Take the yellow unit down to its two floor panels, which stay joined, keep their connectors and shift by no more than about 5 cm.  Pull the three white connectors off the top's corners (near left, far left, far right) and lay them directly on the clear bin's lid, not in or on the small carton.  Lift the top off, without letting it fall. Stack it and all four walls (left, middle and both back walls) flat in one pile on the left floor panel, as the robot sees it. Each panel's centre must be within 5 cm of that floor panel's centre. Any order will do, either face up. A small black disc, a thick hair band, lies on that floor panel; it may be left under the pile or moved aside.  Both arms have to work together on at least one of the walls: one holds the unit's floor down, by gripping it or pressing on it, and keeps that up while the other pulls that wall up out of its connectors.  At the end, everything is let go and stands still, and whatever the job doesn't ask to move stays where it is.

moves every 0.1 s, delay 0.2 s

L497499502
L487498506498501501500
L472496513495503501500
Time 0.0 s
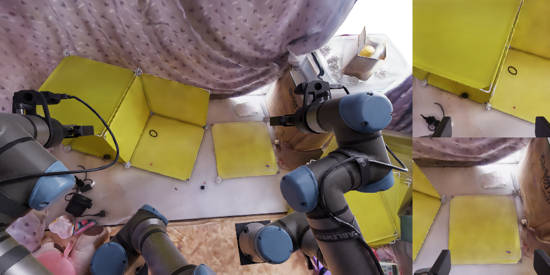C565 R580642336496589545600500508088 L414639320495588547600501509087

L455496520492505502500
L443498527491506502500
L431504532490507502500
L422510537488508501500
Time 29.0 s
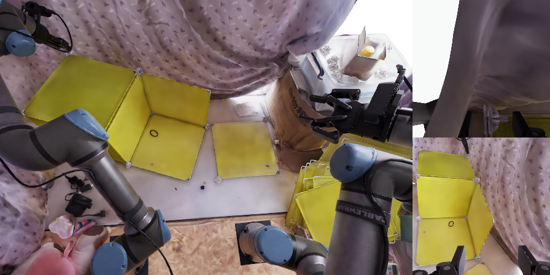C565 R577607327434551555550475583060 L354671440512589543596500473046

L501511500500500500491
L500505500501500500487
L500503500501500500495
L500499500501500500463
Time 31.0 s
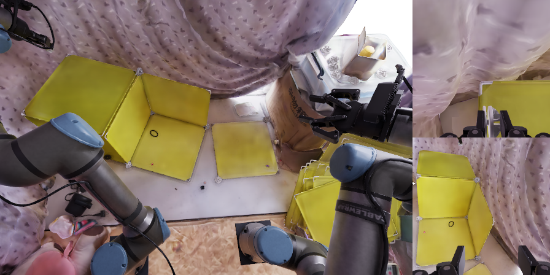C565 R577608327434551555550475583060 L353653423512589543596500473019

hold
L500497500
L500497500
L500498500
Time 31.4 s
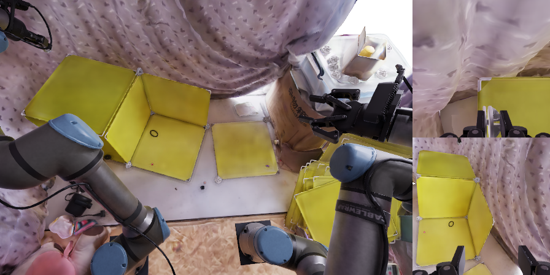C565 R577608327434551555550475583060 L353652421512589543596500473019

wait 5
L512497502501501499490
L546493510501503496490
L597487518500507491490
L649481521499511486490
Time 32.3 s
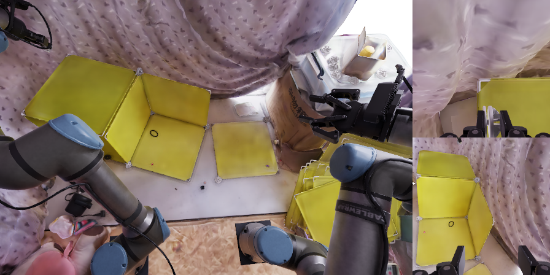C565 R577608327434551555550475583060 L356652422513589544596499473019

L609486512499509489490
L632483503498510487490
L668477490495513484490
L650480489495511486490
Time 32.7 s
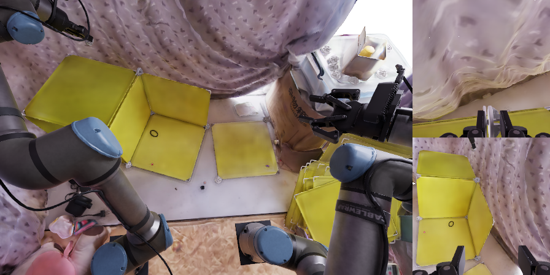C565 R577608327434551555550475583060 L398646428530586541591486462019

L656475471494512485490
L679472447490514483490
L660475451492513485490
L649473434490512486490
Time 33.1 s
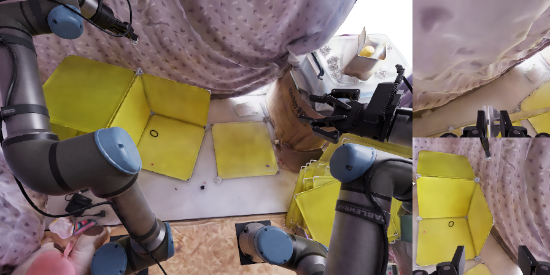C565 R577608327434551555550475583060 L455638421552581529580466451019

L655470410487514486490
L637473418488513488490
L616474411487512490490
L611474398485512490490
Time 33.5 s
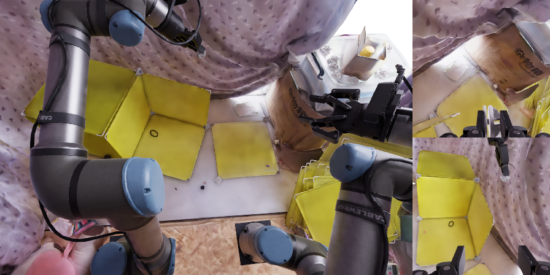C565 R577608327434551555550475583060 L516627393570571507562444445019

L597477408487511492490
L573479415488509494490
L563481417488508495490
L570478403487510494490
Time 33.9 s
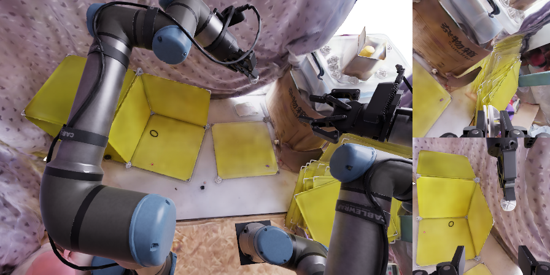C565 R577608327434551555550475583060 L551618361577563486548430447019

L539486440492506497490
L516495473496503499490
L504499493
hold
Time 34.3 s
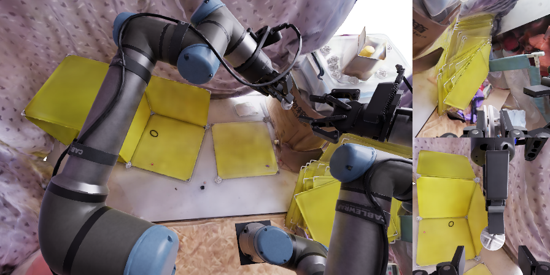C565 R577608327434551555550475583060 L570612334578556471539421453019

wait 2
R496503503
R492506507
R489508509
R489507509
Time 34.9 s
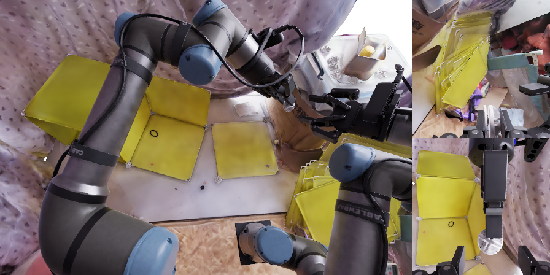C565 R576608328434551555550475583060 L571611333578556470539421453019

R493505506
R493505506500500500493
R492506506500500500493
R489508508500500500493
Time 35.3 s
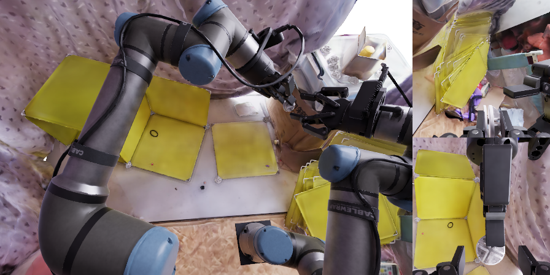C565 R573611331434551555550475583060 L571611333578556470539421453019

R492507506500500500491
R494504505500500500491
R497502502500500500460
R499501501500500500460
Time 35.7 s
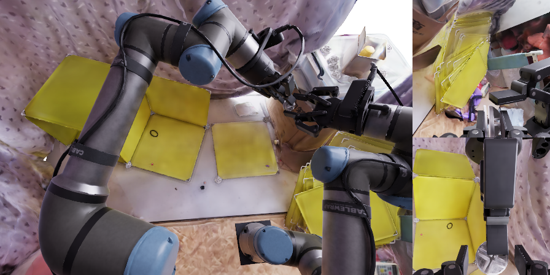C565 R570613333434551555549475583049 L571612333578556470539421453019

R500500500500500500460
R500499500500500500465
R500499500500500500465 L500499500500500500517
R500499500500500500465 L500499500500500500517
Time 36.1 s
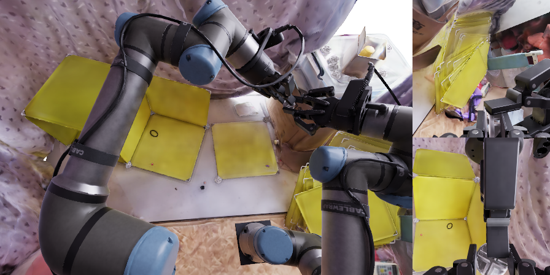C565 R569613333434551555549475583035 L571612333578556470539421453019

R500498500 L499497501500500500527
R500496500 L497496501500500500520
R500490500 L492486503500500500509
R500485500 L487477505
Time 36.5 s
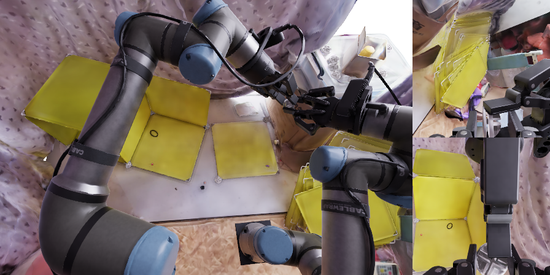C565 R569613333434551555549475583035 L571611333578556470539421453041

R500480500 L482468507
R500479500 L480466508
R500483500 L483473507
R500488500 L488481505
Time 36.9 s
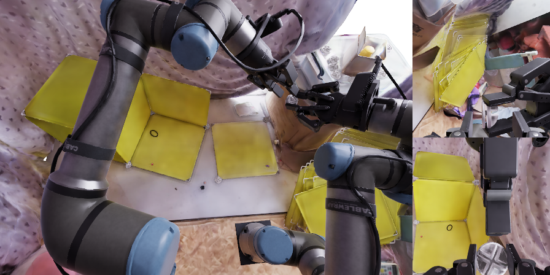C565 R569608334434551555549475583035 L566602334578555470539421453046

R500494500 L495493503
R500497500 L497497502
hold
hold
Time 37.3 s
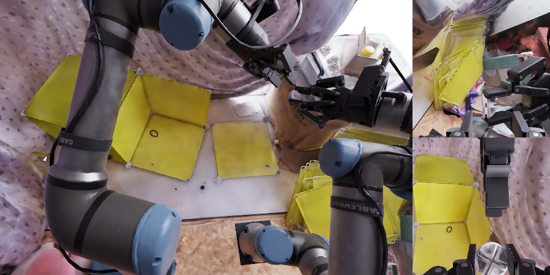C565 R569604334434551555549475583035 L563596336578555470539421453046

hold
L494507508501499501500
L480523529504497505500
L458548558508495512500
L432570586511492518500
L405588605512488524500
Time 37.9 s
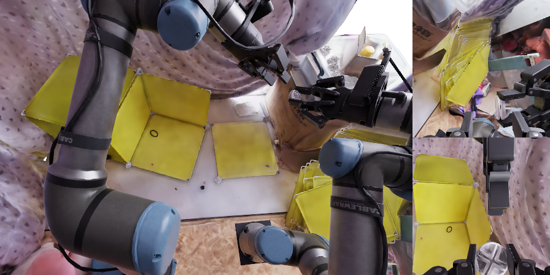C565 R569604334434551555549475583035 L558601342576559474543424452046

L431559571508491516500
L416563574509490518500
L391572582510488522500
L402563572508489520500
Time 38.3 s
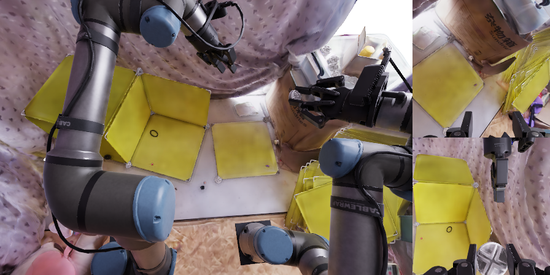C565 R569604334434551555549475583035 L531626373562578491565443449046

L396558562506488520500
L380559560507486522500
L394552551506488519500
L402543537504489517500
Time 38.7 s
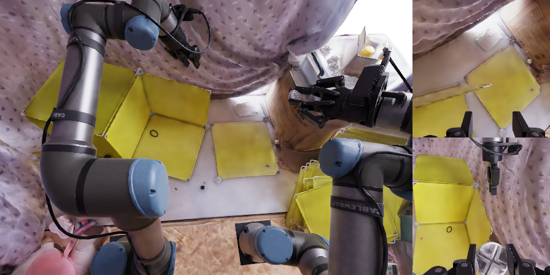C565 R569604334434551555549475583035 L494648399540592508583468455046

L403538530503489517500
L385542532504487519500
L428526517502491512500
L469512506501496505500
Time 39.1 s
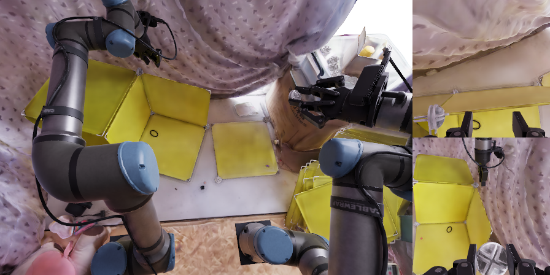C565 R569604334434551555549475583035 L453665415514597518594493468046

L493504501
hold
hold
hold
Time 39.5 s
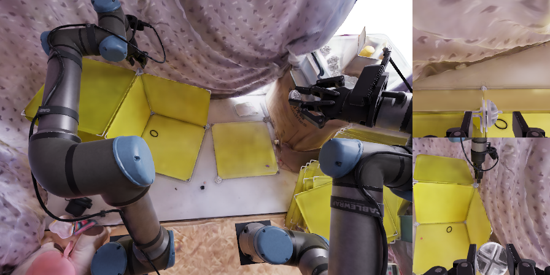C565 R569604334434551555549475583035 L440670418506598520596500473046

R504499505499502500490
R513495519497507499490
R529491540493514497490
R545487561490522497490
R560485577488528497490
R573484588488534497490
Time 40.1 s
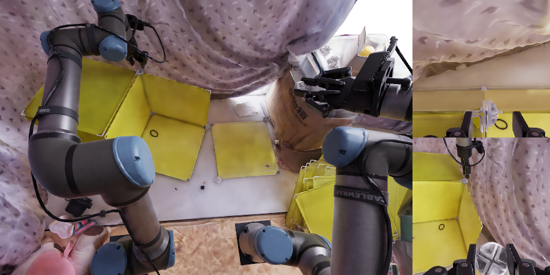C565 R576601343441555559558478578035 L440670418506598520596500473046

R584484594489538498490
R592487596491542499490
R597489593493543500490
R597491586496542500490
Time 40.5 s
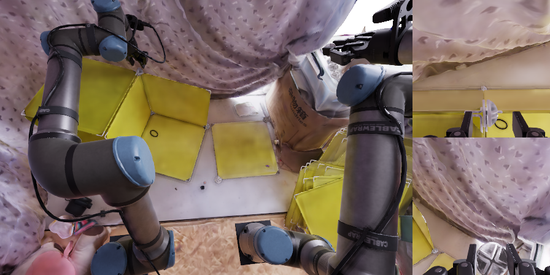C565 R603595374471566570586485549035 L440670418505598520596500473046

R594494576498540500490
R585498564501537500490
R572499550502531500490
R554502535503524501490
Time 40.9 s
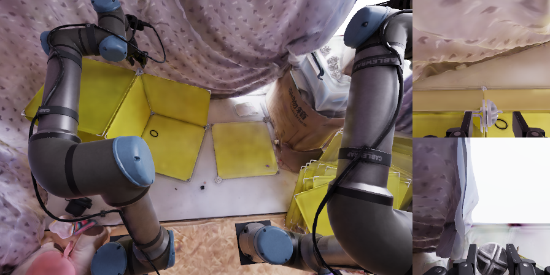C565 R637591405509569572599487500035 L440670418505598520596500473046

R534501521502514501490
R515502509501507500490
R505501502
R501502500
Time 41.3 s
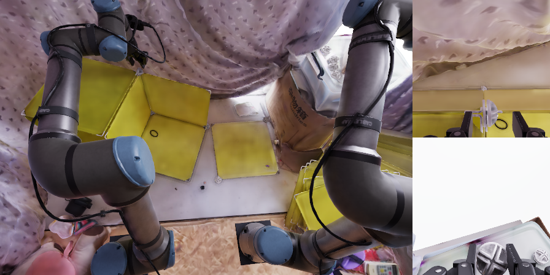C565 R655591417528567569596488473035 L440670418505598520596500473046

hold
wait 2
R506508504498503502490
R524530515494510506490
R547560527489520510490
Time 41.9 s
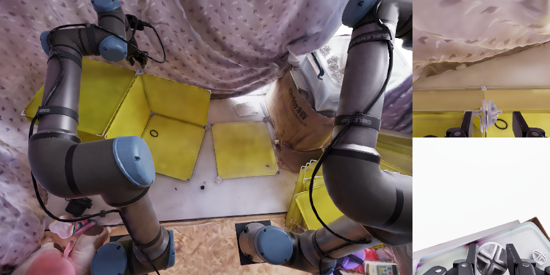C565 R656592417529567568595488472035 L440670418505598520596500473046

R564585532486528513490
R567594526485531512490
R559587517487528510490
R541562508491519506490
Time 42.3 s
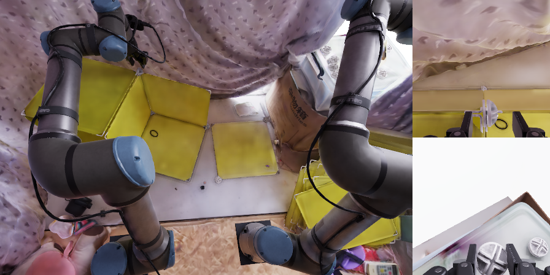C565 R672613426535579551586494450035 L440670418505598520596500473046

R520530503496509503490
R506509500
R501502500
R501502500
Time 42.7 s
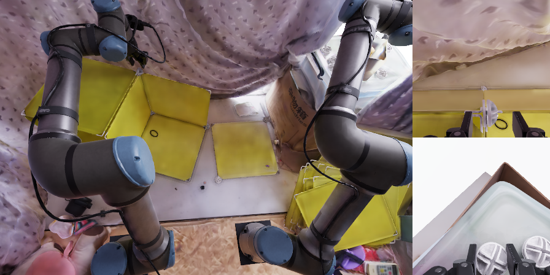C565 R686633429538586534574494433035 L440670418505598520596500473046

hold
R501502500
R501503500
R501503500
R501502500
hold
hold
R501502500
R501502500
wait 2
R500503500
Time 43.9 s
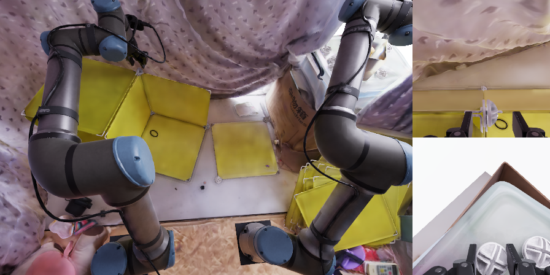C565 R686633429538586534574494433035 L440670418505598520596500473046

R500506500
R500506500
R499501499
R499499499500500499514
R499498499500500499512
R499497500500500500514
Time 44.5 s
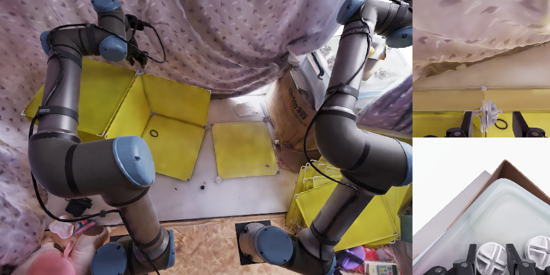C565 R686635429538586534574494433035 L440670418505598520596500473046

R499496500500500500511
R498491500
R498488499
R493479495
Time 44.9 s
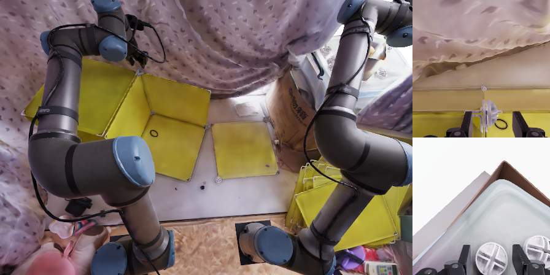C565 R686634429539586534573493432049 L440670418505598520596500473046

R488475492
R478464488503495498500
R471453486505490496500
R465451485508484494506
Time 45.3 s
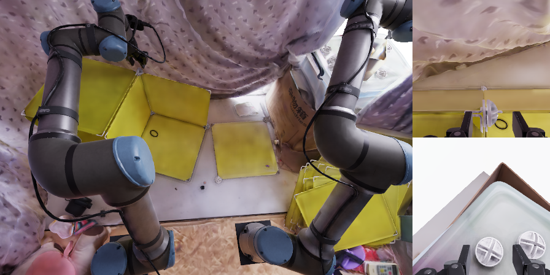C565 R684627427539586534574493433049 L440670418505598520596500473046

R464454487508482493506
R463457488509481493508
R464455489509481492500
R465458489509481493500
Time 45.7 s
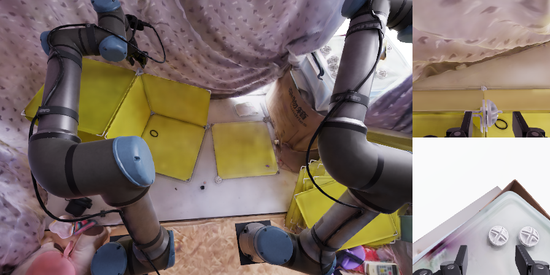C565 R672611422537579548584493447055 L440670418505598520596500473046

R466459489509482493500
R472468491507486495500
R479475493505489496500
R489488497502494498500
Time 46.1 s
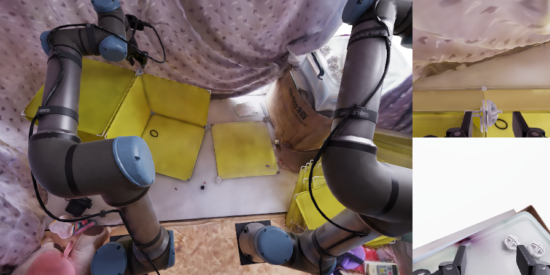C565 R660596418531570564593489466057 L440670418505598520596500473046

R494494498501497499500
R498499500
R498499500
R499498500
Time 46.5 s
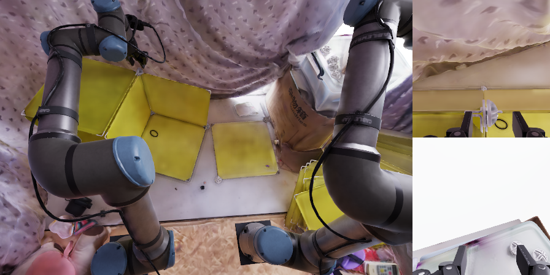C565 R656592417528567568595488473057 L440670418505598520596500473046

R499498500
R499498500
hold
hold
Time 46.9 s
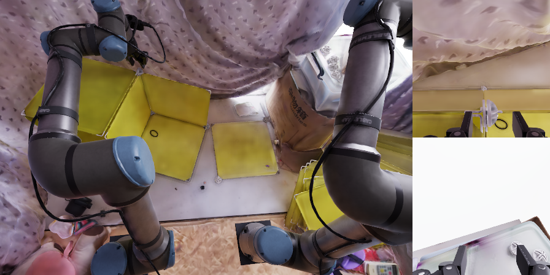C565 R656592417528567568595488473057 L440670418505598520596500473046

R496500497500499500500
R489501490498494499500
R477502478497488499500
R466503465496481499500
R456506453496476500500
R447508442496471500500
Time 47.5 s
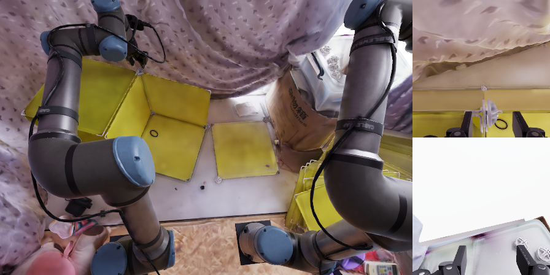C565 R651593412522569569597486482057 L440670418505598520596500473046

R438510433497468500500
R432511424499466500500
R428513419502464501500
R427514415505464502500
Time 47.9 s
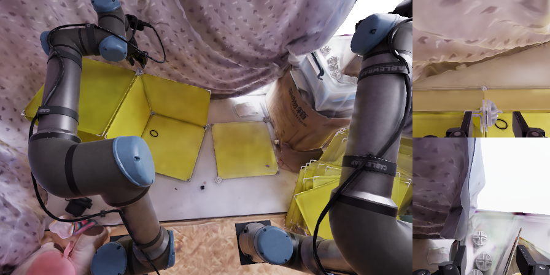C565 R630596391496572569597486519057 L440670418505598520596500473046

R428515414507465502500
R431515415509467503500
R436515420511469503500
R443515427512473504500
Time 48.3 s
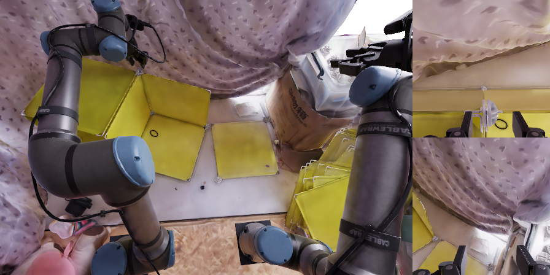C565 R604601361464567565579486559057 L440670418505598520596500473046

R451513436512477504500
R460511448510482504500
R471508461508487503500
R483506476505493502500
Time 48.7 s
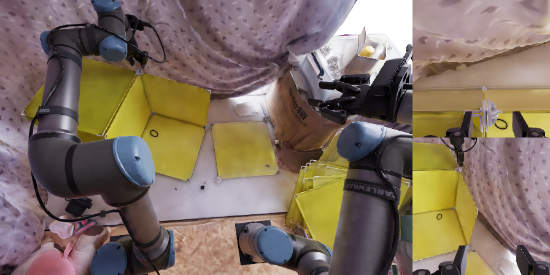C565 R583606335440556557556478580057 L440670418505598520596500473046

R493503489503497501500
R498501498
hold
hold
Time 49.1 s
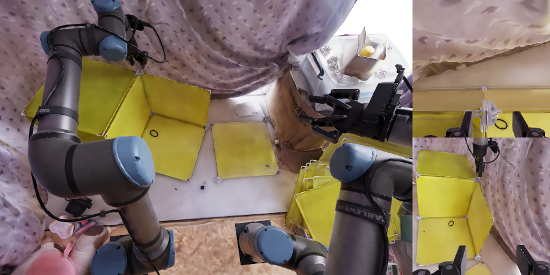C565 R577608327434551555550475583057 L440670418505598520596500473046

hold
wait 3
L500506499
L500512498
L499517498
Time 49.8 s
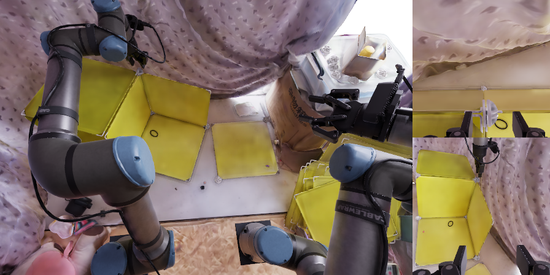C565 R577608327434551555550474583057 L440670418505598520596500473046

L499513498
L499511499500500500491
L499511500500500500491
L499509501500500500487
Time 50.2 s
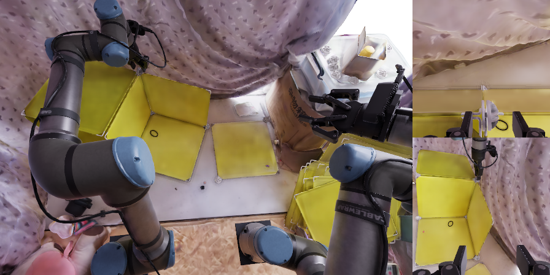C565 R577608327434551555550474583057 L440675417506598520596500473046

L499508500500500500495
L499505500500500500463
L499504500500500500467
L499501501500500500468
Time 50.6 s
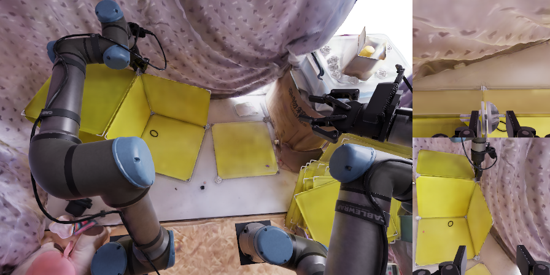C565 R577608327434551555550474583057 L440677417505598520596500473032

L499501500500500500481
L499498500500500500481
L499497500500500500481
L499490499
L499484499
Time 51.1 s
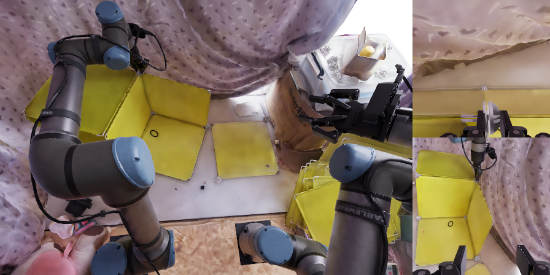C565 R577608327434551555550474583057 L440678417505598520596500473019

L499468490
L498459482
L497455468
L496459460
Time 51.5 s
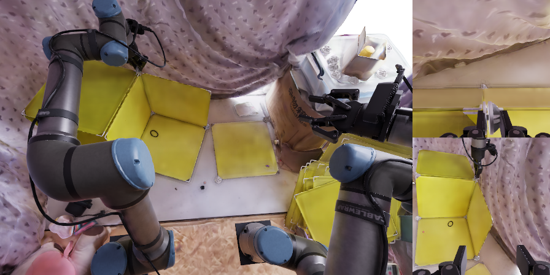C565 R577608327434551555550474583057 L440671415505598520596500473019

L496466458
L497472463
L498485480
L499494491
